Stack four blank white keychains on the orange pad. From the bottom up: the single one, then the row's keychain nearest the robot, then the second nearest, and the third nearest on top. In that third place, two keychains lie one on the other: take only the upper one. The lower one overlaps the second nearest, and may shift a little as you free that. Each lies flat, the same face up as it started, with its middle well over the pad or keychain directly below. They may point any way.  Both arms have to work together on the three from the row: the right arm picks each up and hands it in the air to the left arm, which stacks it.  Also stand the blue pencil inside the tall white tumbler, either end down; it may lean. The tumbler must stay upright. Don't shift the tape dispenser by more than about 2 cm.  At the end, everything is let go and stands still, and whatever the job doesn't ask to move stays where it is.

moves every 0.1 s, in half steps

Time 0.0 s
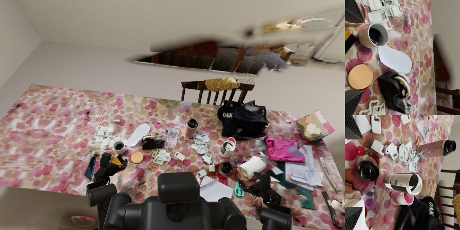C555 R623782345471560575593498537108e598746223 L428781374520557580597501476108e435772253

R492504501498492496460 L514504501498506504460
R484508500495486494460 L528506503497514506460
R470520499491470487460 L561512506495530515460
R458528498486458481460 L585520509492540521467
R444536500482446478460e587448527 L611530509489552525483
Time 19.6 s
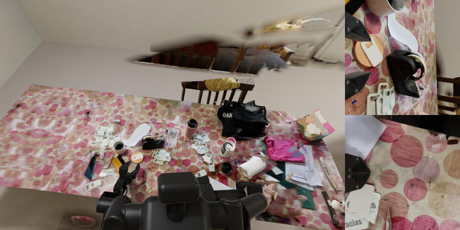C555 R550823329501600499483501599000e619752304 L449806372523547585597500474056e431759233

R506462521500494502540
R511466531500490502540
R519470548500488502540
R522476556500488500530
R527480568502488500518
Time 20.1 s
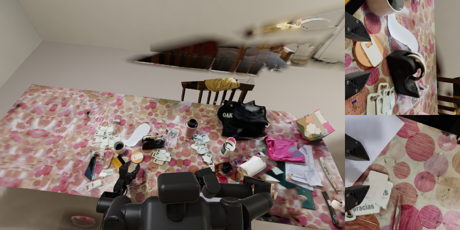C555 R554818337501600496473504596049e625744305 L449806372523547585597500474056e431759233

R532484571500488500509
R542488578500488500500e526448515
R547490586502486500500e522446518
R547492584502486498500
R542494574500488498500
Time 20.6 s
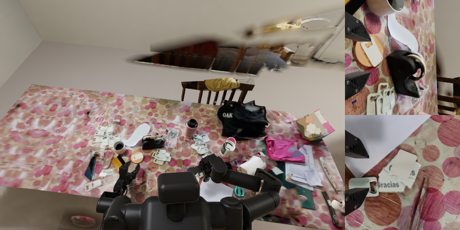C555 R565817353502600493461507592054e630735307 L449806372523547585597500474056e431759233

R530496555500492498500
R520494540502496500500
R504496518
R501496510
R496496504
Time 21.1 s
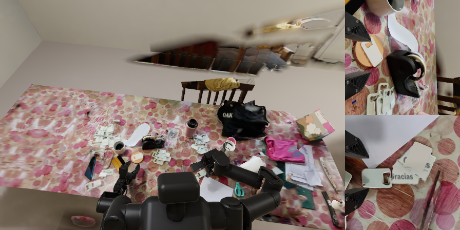C555 R569817360502600493459507591054e630733308 L449806372523547585597500474056e431759233

R496496502
R496494502
R496494502
R494496503
R494496503
R494496503
R494496503
R494496503
R494496501
R496498500
hold
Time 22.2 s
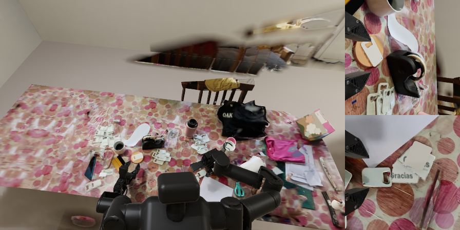C555 R568817360502600494458507591054e630733309 L449806372523547585597500474056e431759233

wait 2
R498508500
R498516500
R498532498
R500544496 Le482492502
R499542494 Le480492502
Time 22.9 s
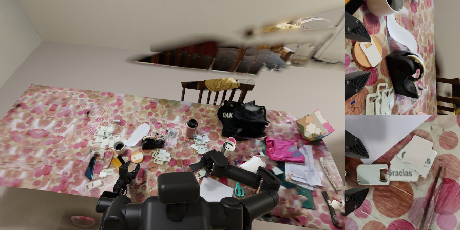C555 R568823361502600494458506591054e629735309 L449806372523547585597500474056e429759234

R499534494
R500522496 L502502496
R502514496
R502506496500500498474
R500504496500498498474
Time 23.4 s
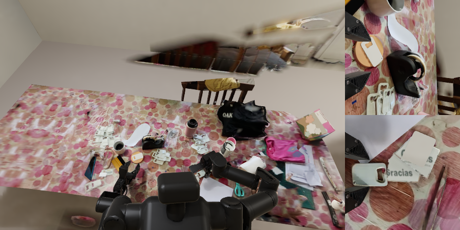C555 R568826361503600495458506591045e628736309 L449806372523547585597500474056e428758234

R500504496500498500479
R499504494498500500487
R501502494498500500487
R501502494498500500487
R504500496 L512498499500502500500
R506498497 L524498498500504500500
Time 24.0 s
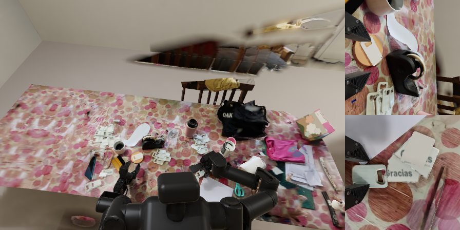C555 R567826360502600494457506590041e628736309 L450806371524547585596500473056e428758234

R506486501 L553496490502510500500
R506474503 L573494486502516500500e488496501
R483462512500494502490 L597490482502520498500e488498505
R462456518500488502490 L609486483502522498500
R422458528503478506490 L617486482502522498500
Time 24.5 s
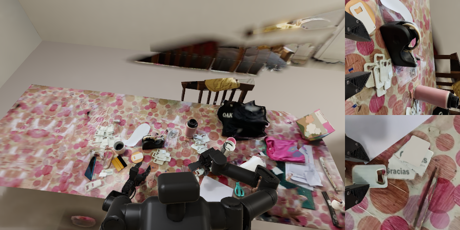C555 R563819362502600493452507588041e626735313 L471804368536545582591500459056e426758235

R399464535503472508490 L615486482504522498500
R383472536501470506490e438504579 L613486482504522498500
R377474539501468506490e428494586 L609486485502522498500
R376472543501466506490 L600492496502518498500
R378474543501468508490 L589496505502512498500
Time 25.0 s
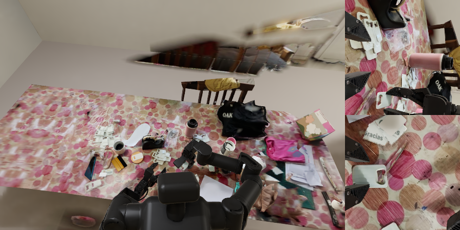C555 R533812371497600493429503571041e610737330 L497801365550543575583500445056e427763241

R389478536501472506490 L569504511502506498500e533532529
R403480530501476506490e428478558 L554506517
R432486521500482504490e448472544 L536510514
R460488520502488500490 L523506512
R483496510 L511504505
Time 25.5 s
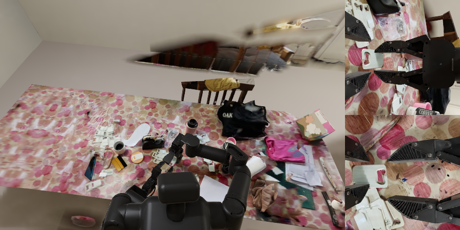C555 R515808377495600493418500558041e596734341 L507802368552542575582500443056e432768246

R494500503 L504502502
hold
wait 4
L505506508
L512512515
L519516524
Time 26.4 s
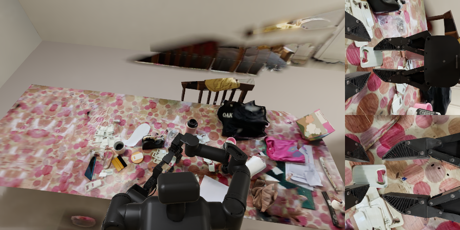C555 R514808377495600493418500558041e595734341 L509804370552542574582500443056e434770248

L523518530
L517512524
L512508517e495508527
Re503488506 L505504508500502500472e490504517
Re503488506 L502502502500502502472
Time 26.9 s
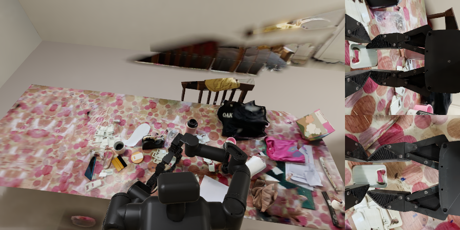C555 R514808376495600492418500557041e595733341 L512807374552542574582499443046e435772254

R500498504 L498500500500500502478
L498500500500500500488
R500498504 L498500500500500500488
R500498504 L498500500500500500488
R500496504502500502514
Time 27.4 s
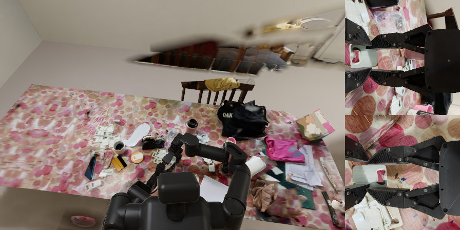C555 R514808376495600492418500557042e595732342 L512807374552542574582500443041e435772254

R500496504502500502513
R500496502502500500511
R498498502500500500505
R503494508 L498500496
R507492513 L495500494
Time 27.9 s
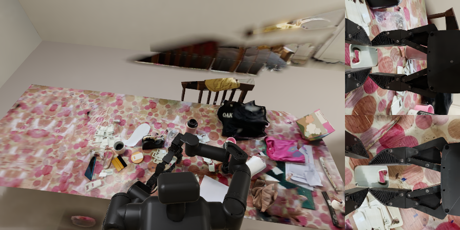C555 R515808377495600492418500557053e596731342 L512807374552542574582500443041e435772253

R524488520502498500500 L477498496502498500490e479490494
R540488522502496500500 L462498498502494500490e474486487
R568492515504490500500e549466489 L428502507502488500490
R585496509504484500500e562462481 L409502513504484498490
R608502497506476497500 L382506522506478499490
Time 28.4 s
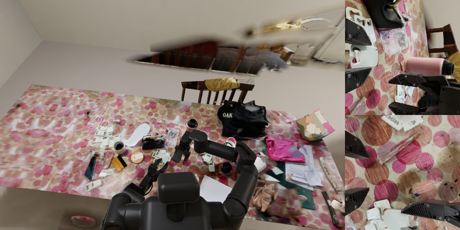C555 R529806379496600494412499548053e606726339 L497806375546539580587500450041e430768249

R615508486506472497500 L368512528504476500490
R623512479506472497500 L364514530504476500490
R621512479506472497500 L368512530504476500490
R620512477504472498500 L378518527504480500490e505496489
R618512478504472498500 L386520526504484500490
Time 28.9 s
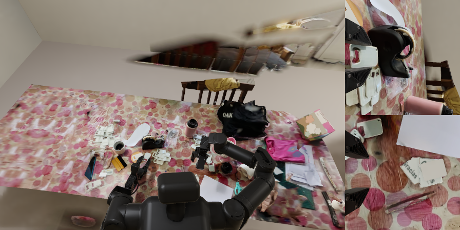C555 R558810373498600497402499521053e623720327 L465809383531535588594500467041e428766244

R617516486504478498500 L402522522502486500490
R611520488504480498500 L419518518502488500490
R592522494504486498500 L445512516502494500490
R576524498502492498500e516484482 L463508510500496500490
R548520501e507488493 L483502506
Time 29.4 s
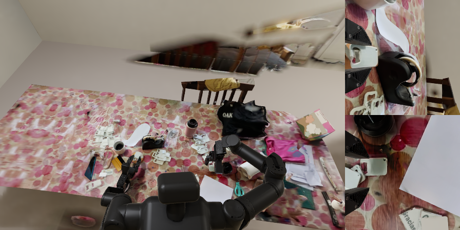C555 R581815371500600500400500507053e630716319 L450813386525535590597500474041e428766246

R535514504 L494500503
R515506505
R506502501
hold
hold
R502510500 L500504502
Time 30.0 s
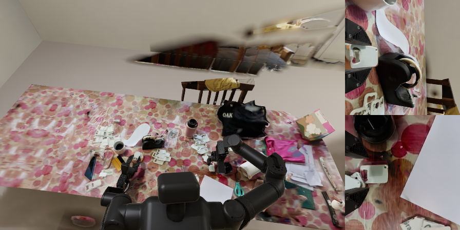C555 R584816372500600500400500507053e630716319 L450813386524535591597500474041e428766246

R502518502 L500510502
R504534500500498500500 L500520500
R502546498 L504526498
R502544496498496500500 L504526498
R500536496 L506520499
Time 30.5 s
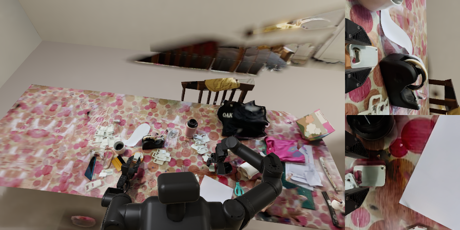C555 R585825372500600500400500505053e628718321 L449818386524535591597500474041e428767247

R500522498 L504512500
R500512496 L504508500
R500506498500500500473 L504504500500500500519
R500504498500500500473 L506502499500500500519
R498502498500500500479 L504500500500500498516
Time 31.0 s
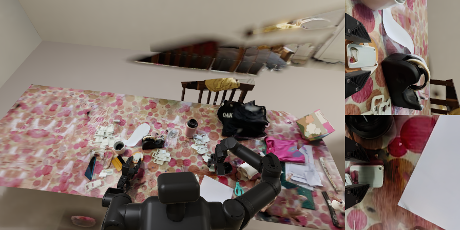C555 R585826372500600500400500505040e628719321 L449819386524535591597500474055e429767247

R498502498500500500488 L504500500500500498507
R498502498500500500488
R498502498500500500488
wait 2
R500502496 L502496498
R501502492 L499490494
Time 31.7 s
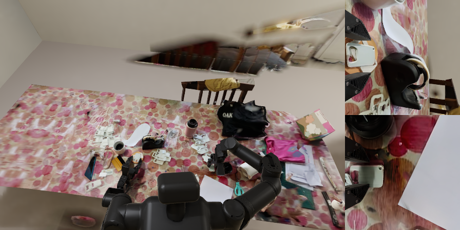C555 R585826372500600500400500505040e628719321 L450819386525534591597499474059e429767247

R504496483 L505480485
R506490477 L508474479500502502500
R500476482500502500490 L529468471498508502500e479478476
R490466485500504500490 L545468467496510502500e479476476
R462458498500510502490 L574470462496516502500
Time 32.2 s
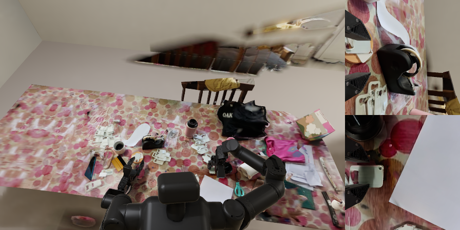C555 R583822367500600499400500508040e630718318 L457811380529536589595500469059e426763242

R438458506500514502490 L590474458496518500500
R407464516498518502490 L598474460496520500500
R385472518498522502490 L600474459496520502500
R373476519498522502490 L600474459496520502500
R373480515496524502490 L600474459494520501500
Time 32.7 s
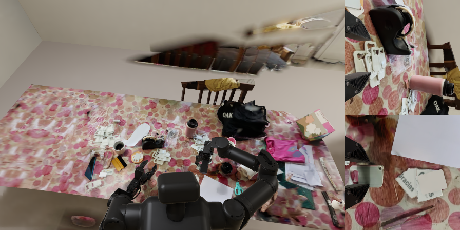C555 R559815371499600497404500528040e623720326 L481805370543540581588500453059e425761240

R371480517496524502490e440512559 L597474464494518501500e508506503
R371480515496524504490e434510559 L593472470498518502500e515512509
R375476519498524502490 L587480481498514500500
R375478519498524502490 L578490492498510498500
R385480516498520502490 L561496508
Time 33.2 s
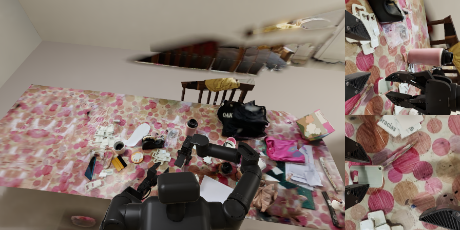C555 R527810375496600494413500550040e607724339 L502802366552542574582500443059e428765243

R401484512496518502490 L548504513
R431488511496514502490 L531508513
R453490509498510500490 L521506508
R481496506 L509504505
R492498503 L502502502
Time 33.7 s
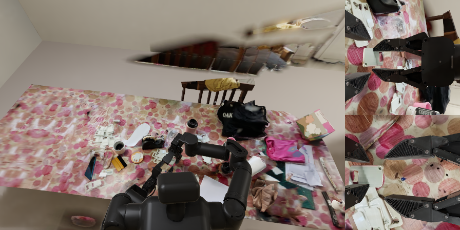C555 R514808376495600493418500558040e595727344 L507802368552542574582499443059e432768248

hold
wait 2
L507506505
L511512513
L518518520
L523520528
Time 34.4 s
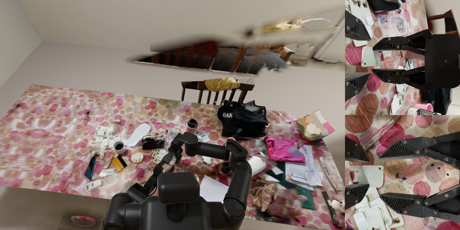C555 R514808377495600493418500558040e595727344 L510805371552542574582499443059e433770250

L518516522
L512510515
L505504508500502500468e493504515
L502500502500502500468e491502511
L498500500500500502475
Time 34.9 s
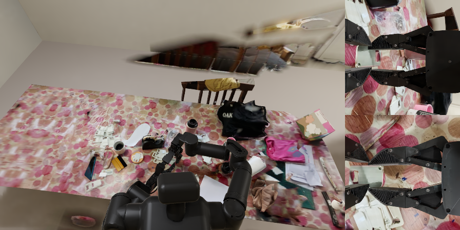C555 R514808377495600492418500558040e595727344 L512807374552542574582499442040e435772254

L502502498500500500488
L502502498500500500488
L500502498500500500488
R498498500500500500520
R498498500500500500520
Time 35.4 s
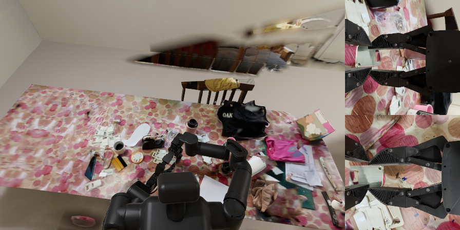C555 R514808377495600492418500558047e595727344 L512807374552542574582499443040e435772254

R500498500500500500516
R500498500500500500506
R505496506 L498502496
R507492511 L495500494
R528490521502498500500 L477500494500498500490
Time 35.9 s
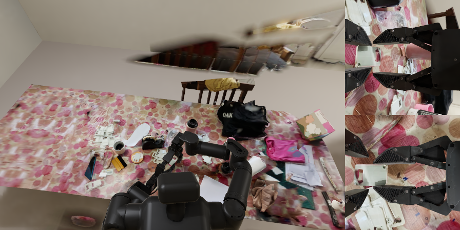C555 R516807378495600492418500557058e597726344 L511807373552542574582499443040e434771253

R547488527 L460498498502494500490
R580494532504496498500 L428502507502488500490
R598498530504494498500 L407504514504484500490
R619506526506492497500 L380506523504478500490
R631512523506490497500 L366510526504474500490
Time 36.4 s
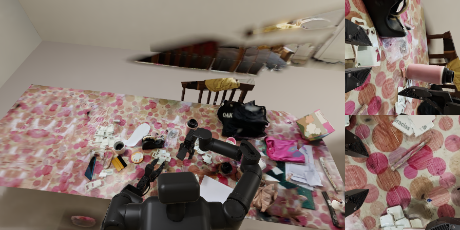C555 R537807384496600495414499551058e609721338 L491807376543539582589499454040e430767247

R637516518506492495500 L362512530504476500490
R635516518506492495500 L366514528504478500490
R628518515504492496500e547472465 L374516527504480500490
R626522515504492496500e537474470 L382518524504482500490
R608524515504494496500 L400518522502486500490
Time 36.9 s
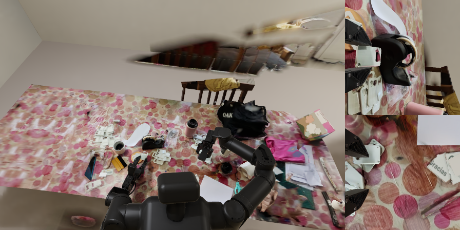C555 R569811388499600499410499544058e621717330 L460810383529535589595499470040e428765244

R590526513 L415516519502490500490
R555522508 L443508514502494500490
R537518504 L461506510
R516512498 L481500506
R508508495 L490498505
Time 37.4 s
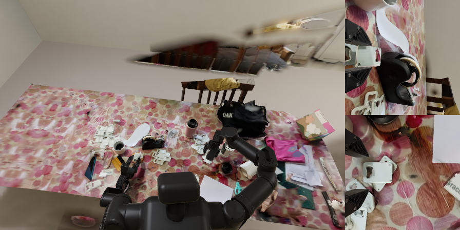C555 R579815390500600500410500544058e623716328 L450813385525535590596499473040e427765245

R502506496 L498498502
R502504496
R502504496
R502504496
R502504496
R502504496
R502504496
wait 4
R500510500 L500504500
R502518498 L500510500
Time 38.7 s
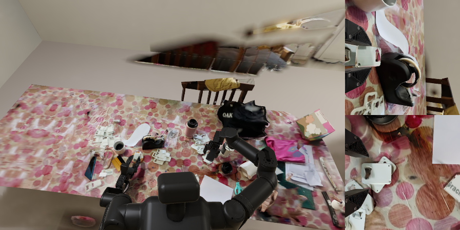C555 R580817389500600500410500543058e623717328 L449813385525534591596500473040e427765245

R504534496 L500520500
R504544496500502500500 L504528500
R502542496 L504526500
R502534498 L506522499
R500520502 L506514499
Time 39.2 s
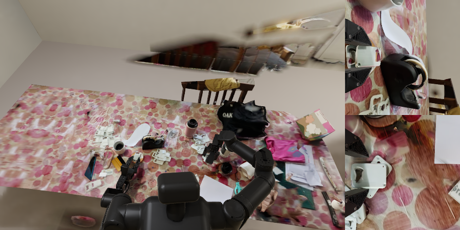C555 R580825389499600500410500544058e622720328 L449818385525534591596500473040e428766246

R500510500 L506508497
R500504502500502500474 L504504500500498500525
R500502502500502500474 L504502500500498500525
R498500502500500500479 L506502497500500498521
R500500502500500498488 L504502498500500498509
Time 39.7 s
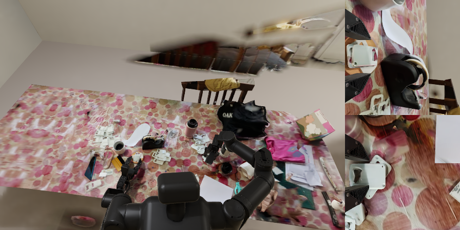C555 R580826389499600500410500544045e621720328 L449818385525534591597500474062e428767247

R500500502500500498488 L504502498
R500500502500500500488 L504502498
L504502498
L504502498
R500492500 L502496496
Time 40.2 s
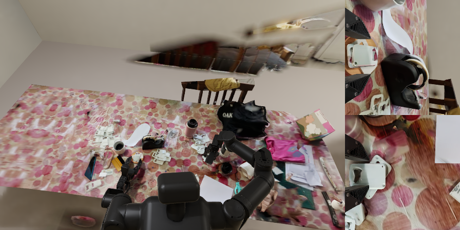C555 R580826389500600500410500544045e621720328 L449818385525534591597500474064e428766246

R500484500 L501490492
R486470499 L508478483500502502500
R470460501500502500490 L516470476498504502500
R437456496500504502490 L541466470498510502500
R415458491500506502490 L563464465496514502500
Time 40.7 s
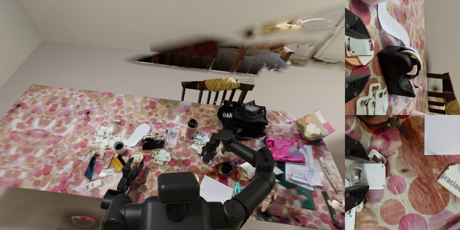C555 R573819387500600498412501547045e621719329 L455812380528535589595500470064e427763242

R386464484498506504490 L590468458496518502500
R367470480496506504490 L606468457496522502500
R361476476496506504490 L614472456494522501500
R363478474496506504490 L614470458494522501500
R364478472496504504490e436502547 L614470460496522500500
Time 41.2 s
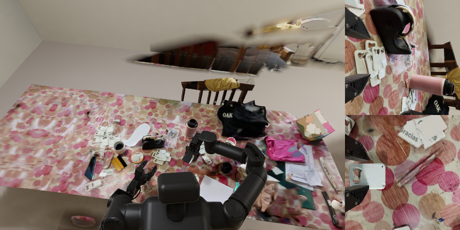C555 R541813382497600496416500554045e612721336 L481805370543540581588500453064e425761240

R365478474494504503490e427500548 L613472462496522502500
R381476480496504502490 L604478475496518500500
R394478483498504502490 L595482488498514500500
R426486488498504502490 L573494505500508500500
R446490487 L560498514e535530525
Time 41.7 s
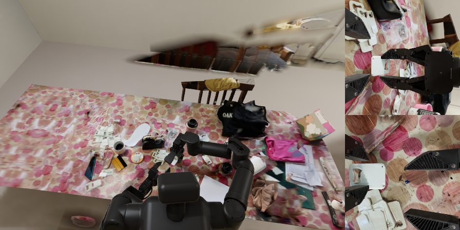C555 R516809377495600493418500557045e597723345 L503802366551543575582500443064e428765245

R479496496 L536506514e530522517
R492498499 L525504509
L511504505
L504502502
hold
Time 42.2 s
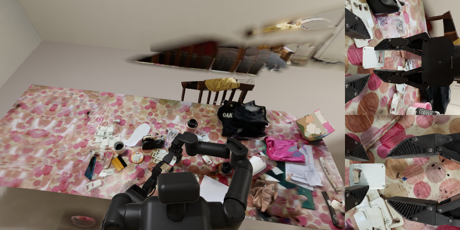C555 R514808377495600493418500557045e596723345 L507802368552542574582500443064e432769248

hold
L507506507
L514512515
L521518524
L523520530
L519514524
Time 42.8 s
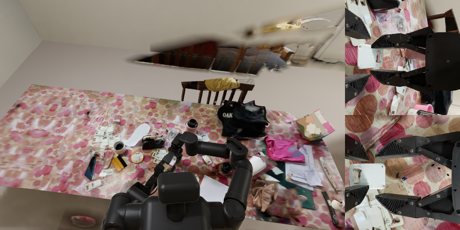C555 R514808377495600493418500557045e595723345 L511806372552543574582500443064e435771252

L512508517
L507504507500500500468
L502500504500500500468e493500509
L502500500500500500475e491500507
L500500498500500502488
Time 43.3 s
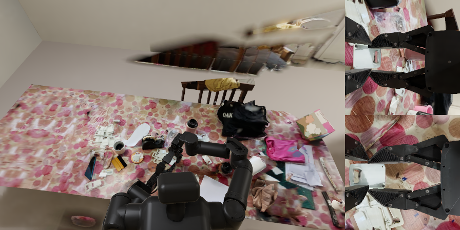C555 R515808377495600493418500557045e595723345 L512806374551542575582500443045e435772254

L500500498500500502488
L500500500500502500488
R500498500500502500515
R500498500500500500515
R498498500500500500512
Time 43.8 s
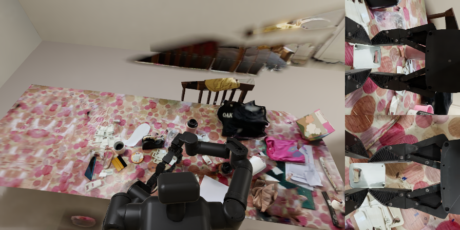C555 R514808377495600493418500558055e596723345 L512806374552543574582500443045e435772254

R500498500500500500505
R504496504 L498500498
R507494509 L495500494
R522488516 L477500494502496500490
R533482523 L461500496502494500490
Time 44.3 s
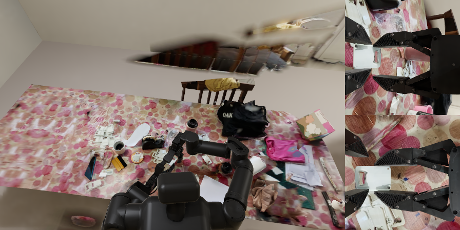C555 R516807378494600492418500557058e597722345 L510806373551542575583500444045e433771253

R554476519 L430504505502488500490
R567474509 L407504514504484498490
R574478496 L382508522504478500490
R573480486 L366514526504476500490
R555486486 L364512528504476500490
